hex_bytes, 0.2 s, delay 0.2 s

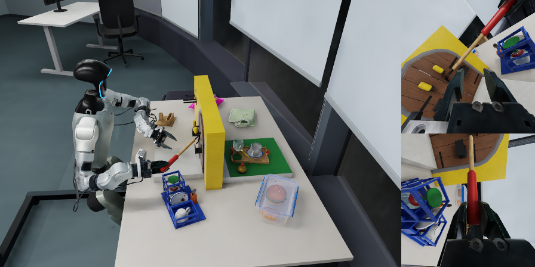R -130 725 835, 93 13 34, 18 -98 -11, 18. L -121 741 998, 77 5 -64, -45 74 -49, 35. Camera 909, 0 57 82, 100 0 0

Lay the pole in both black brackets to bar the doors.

8287BF6E88067FB809FFF8BF7FA81179185D974913
